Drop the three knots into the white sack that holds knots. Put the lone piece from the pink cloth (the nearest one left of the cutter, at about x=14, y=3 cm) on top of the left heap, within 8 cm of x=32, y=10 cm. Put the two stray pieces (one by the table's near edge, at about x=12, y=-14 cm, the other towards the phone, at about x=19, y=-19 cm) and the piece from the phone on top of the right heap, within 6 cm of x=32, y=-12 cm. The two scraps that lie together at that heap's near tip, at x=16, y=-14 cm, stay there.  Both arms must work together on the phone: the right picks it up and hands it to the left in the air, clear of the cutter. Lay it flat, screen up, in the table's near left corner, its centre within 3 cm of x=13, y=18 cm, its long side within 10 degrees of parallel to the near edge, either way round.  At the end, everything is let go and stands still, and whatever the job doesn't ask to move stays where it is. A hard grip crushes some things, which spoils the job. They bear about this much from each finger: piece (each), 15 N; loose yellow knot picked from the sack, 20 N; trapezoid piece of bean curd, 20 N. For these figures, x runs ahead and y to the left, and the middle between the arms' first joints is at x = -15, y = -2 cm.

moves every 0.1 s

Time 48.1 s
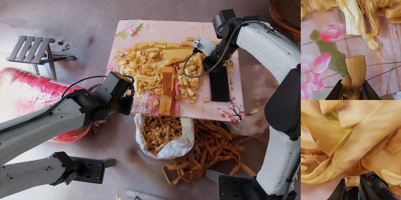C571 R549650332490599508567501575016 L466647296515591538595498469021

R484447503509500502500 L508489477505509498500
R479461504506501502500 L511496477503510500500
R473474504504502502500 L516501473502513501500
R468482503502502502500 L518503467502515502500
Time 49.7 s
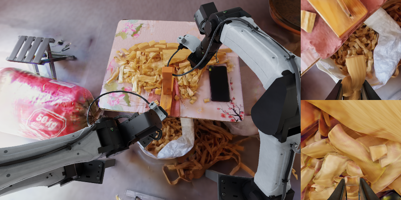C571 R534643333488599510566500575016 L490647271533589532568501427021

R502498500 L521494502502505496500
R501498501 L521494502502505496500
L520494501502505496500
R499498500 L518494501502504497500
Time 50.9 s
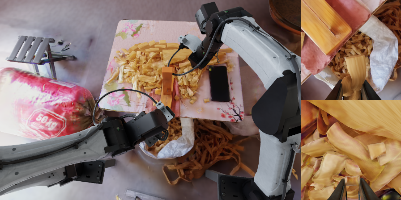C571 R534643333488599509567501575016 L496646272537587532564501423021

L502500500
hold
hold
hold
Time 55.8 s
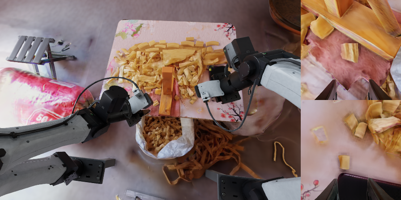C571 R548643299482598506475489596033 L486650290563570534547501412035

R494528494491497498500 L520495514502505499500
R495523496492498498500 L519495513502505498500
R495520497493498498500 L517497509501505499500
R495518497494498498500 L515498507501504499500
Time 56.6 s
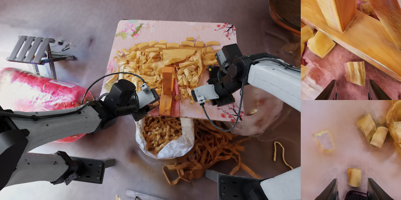C571 R547651297484599497473499596033 L491652295563571532544501410035

R499512502496500499500 L512500501500504500500
R498508503497499499500 L509500499500503500500
R496505503 L506500497
R496505503 L506500497
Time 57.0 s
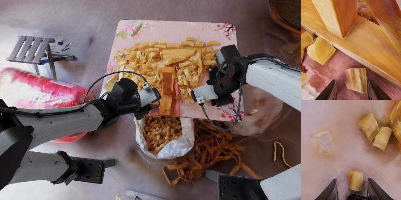C571 R547653297484599495473500596033 L493652296564570532544501410035

R497505502 L506500497
R498506502 L505500497
R499505501 L504500498
R499503499 L502500499
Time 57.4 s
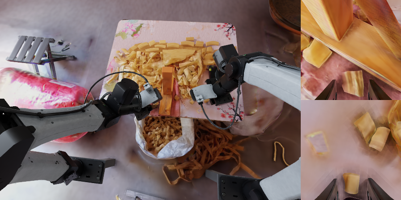C571 R547654298484599494473501596033 L494652295564570531543501410035

hold
R500500498
R500500498
R500500498
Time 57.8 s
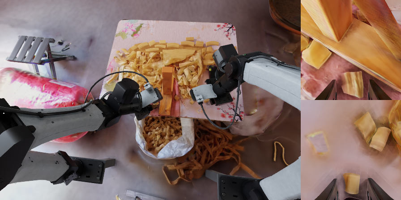C571 R547654298485599494473502596033 L494652295564570531542501409035

hold
hold
hold
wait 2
R500500500500500500479 L500500500499500500483
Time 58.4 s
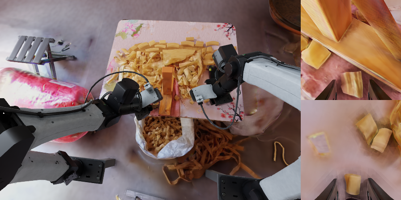C571 R547654297485599493473502596028 L494652295564571530542501409031

R500500500500500500479 L500500500499500500483
R500500500500500500488 L500500500500500500490
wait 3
R500491501503500500507 L498491500502500498507
R500481501505501501500 L497482499505500496500
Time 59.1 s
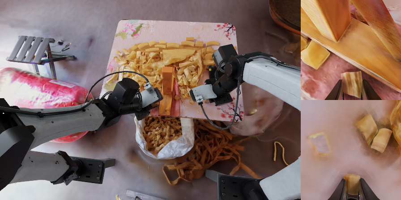C571 R547654297485599493473502596015 L494652295564571530542501409021

R499463507509504503500 L490464506508500494500
R499446512514508504500 L484447513512501491500
R498450519512513505500 L479452526510502494500
R497463523508516505500 L477468533505504498500
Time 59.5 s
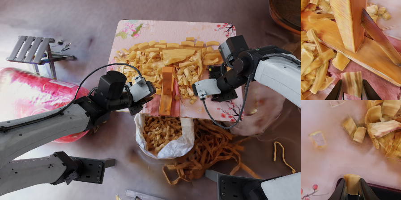C571 R546642301482598505477491597015 L489639300568563536542506410021

R497480523503518505500 L479484534501507502500
R497492513500514504500 L487491522500507502500
R498498513498515504500 L490496520499508503500
R498499515497517504500 L491498524498509505500
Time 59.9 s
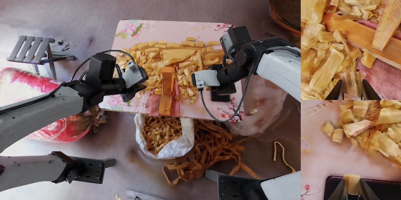C571 R544639306481598508489490599015 L484636310568566533539506408021

R497497522498519505500 L490495535498509505500
R498496518499515504500 L491494528500506504500
R498496517499516505500 L494496525499507504500
R498496517499517505500 L497499525497507505500
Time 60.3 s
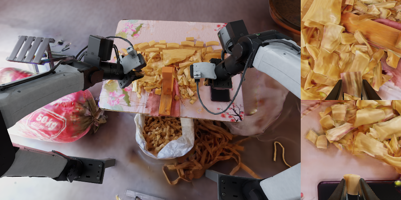C571 R543638310480598509501491600015 L481635320566569530535507407021

R497497521499519506500 L498498537497507505500
R498497517500515505500 L496498528498505504500
R496497519500517506500 L495505524496505504500
R494496523500520506500 L497512523494506505500
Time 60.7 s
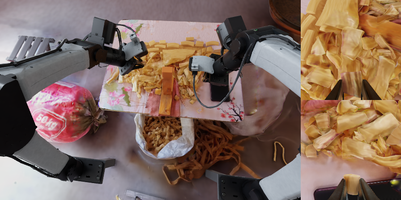C571 R542638314478597510514493599015 L481635332564572525530507405021

R494496524501519506500 L498512523494505504500
R490496525501521507500 L496517515494504504500
R486496526501523507500 L496521504492503503500
R481494531502526508500 L498515500494502502500
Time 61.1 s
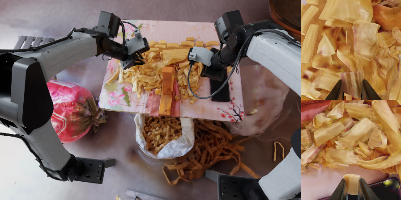C571 R540638320477597513532495595015 L481640339562577518526502403021

R478494534503528508500 L498508500496501501500
R476495532503528508500 L498501499
R477495532503528508500 L498496501
R485495527504522506500 L499496502
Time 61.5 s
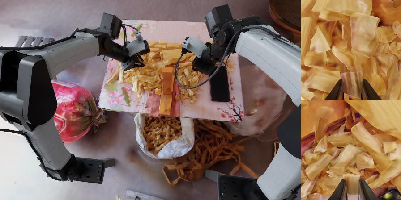C571 R532637328475595518555498583015 L481643338561578515525499403021

R489501524503519505500 L499496503
R492505522503517503500 L499496503
R491507522502515503500 L499497502
R492505519503512502500
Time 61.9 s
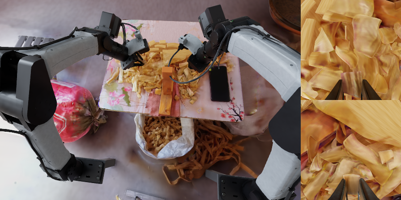C571 R530640331476595520566501575015 L481642339561578515525499403021

R495504516503509502500
R498502514504506501500
R498503514504505501500
R498505514503504501500
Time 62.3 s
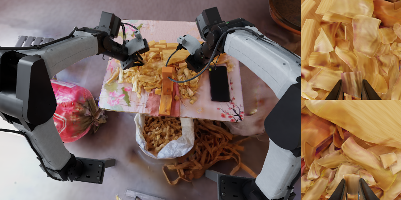C571 R529642332477596519570502572015 L481642339561578515525499403021

R497506514503504501500
R497505514503503501500
R498502512504503501500
R498499512504503501500
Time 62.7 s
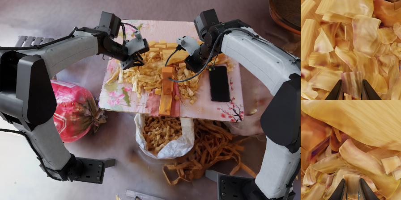C571 R529645332478596518570503571015 L481642339561578515525499403021

R498497511505503501500
R498497511504502501500
R498497511504502501500
R498497511504502501500
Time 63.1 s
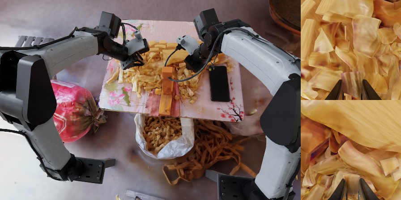C571 R529644333478596519571503571015 L481642339561578515525499403021

R499498509504502501500
R499499507503501501500
R500500504
hold
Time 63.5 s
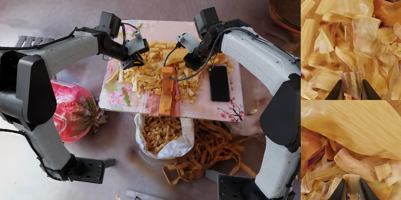C571 R528644335477595522572501570015 L481642339561578515525499403021

hold
R501501498
R501501498
R501501498
R501501498
R501501498
R501502498
R501501498
R501501498
R501501498
R500501498499500499514 L500499500501500500514
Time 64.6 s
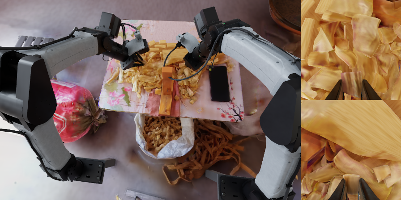C571 R528644336477595523572501570015 L481643338561578515525499403021

R500501498499500499511 L500499501501500500511
R500501498499500500506 L500499501501500500506
L501497502
L501497502
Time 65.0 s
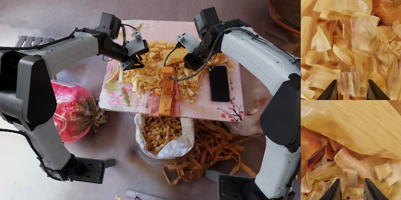C571 R528644335477595522572501570026 L481643338561578514525498403033

L501497502
R501491499502501501500 L501488502503501499500
R502482499505501502500 L502478502505501498500
R506476494507505503500 L504464501506504498500
R509465492512508506500 L507451500507507498500
R510455494515510507500 L509446500506510498500
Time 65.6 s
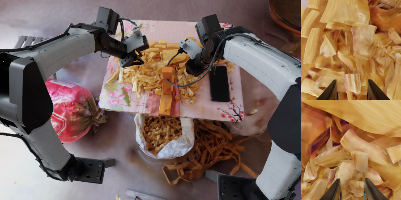C571 R530645328478595521574503567026 L481635339562576517522504402033

R512459496517513508500 L512445498504514498500
R515470498517516509500 L513448493501517500500
R517482496514516508500 L513459489498517501500
R520486494514518508540 L512476485494516502540
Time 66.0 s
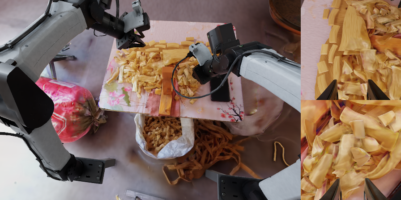C571 R535641322476592530581502559026 L485615343566573518511514402033

R522484494517520508540 L510494481490515504540
R525482490519522508540 L505507481489511504540
R526479491520523508533 L502510484490507503526
R526479494522524508524 L501511486492504502517
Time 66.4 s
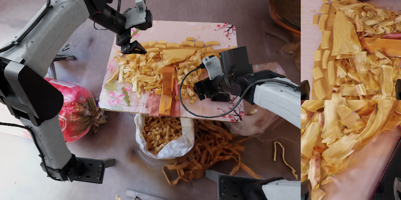C571 R543644311479588542592502540094 L487612340565575507499510401095

R526481494522524508508 L502509491494502501500
R527482493522524507500 L503508495495502500500
R526481496521523506500 L503507496496502500500
R520479503519518505500 L503507497496501500500
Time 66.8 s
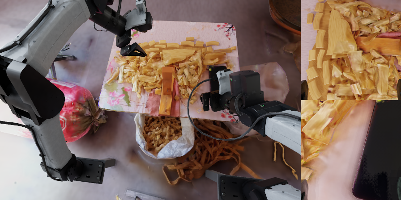C571 R551646302486582555598503521097 L487613339565576504498507400097

R517479506518516504500 L502505498
R516480506517514503500 L502501499
R515482503515513503500
R513482504514511502500
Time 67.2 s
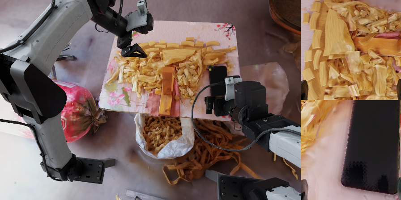C571 R555646299492578562599503510097 L487614338565576502497505400097

R511481506513510502500
R508482508512507502500
R507482507511506502500
R507483507511506501500
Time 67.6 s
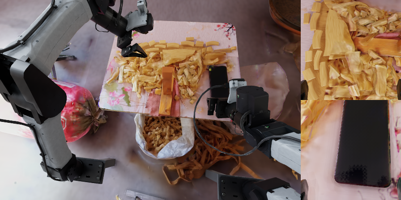C571 R557646297495575566600503504097 L487613338565576502497505400097

R508484505511507501500
R508484504511507501500
R506484506510505501500
R504483509510504501500
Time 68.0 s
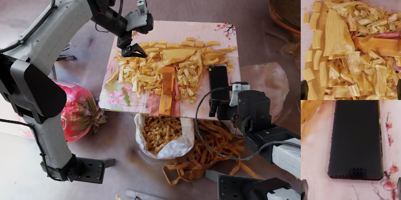C571 R559646296498574567600503500097 L487614338565576502497505400097

R502483511509503501500
R501483510508502501500
R501484509508502501500
R501484509508502501500
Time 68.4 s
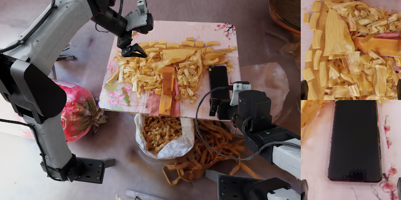C571 R560645297498572569600503499097 L487614338565576502498505400097

R501486508507502501500
R501491506505501501500
R500496503
hold
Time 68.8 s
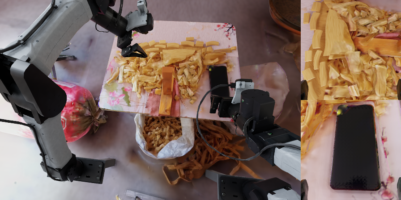C571 R560642299498568573600504498097 L487614338565576502498505400097

hold
hold
hold
R505510506496502498500
R508516511493503498500
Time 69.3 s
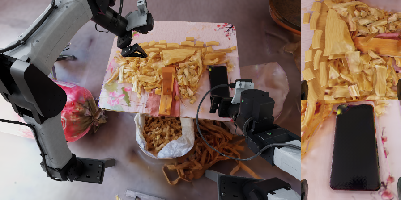C571 R560642299498568573600504498097 L487614338565576502498505400097

R509519514492503497500
R507513518494503498500
R503508518496501498500
R502507517497501498500
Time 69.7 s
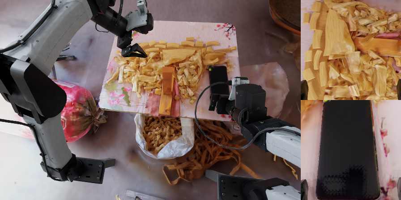C571 R562650302503575566600501494097 L487614338565576502498505400097

R502506514497501498500
R502505513497501498500
R502502511
R501503510
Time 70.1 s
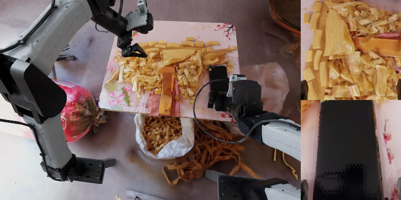C571 R562651304504576564600500494097 L487614338565576502498505400097

R500505508497499499500
R499507509497499499500
R498505509497499499500
R499503507
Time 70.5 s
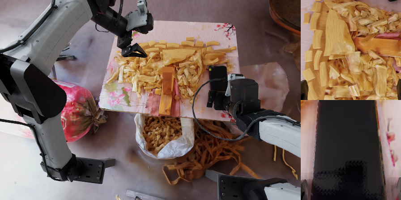C571 R562653305504578563600500494097 L487614338565576502498505400097

R499501506
R499501505
R499501504
R499501504
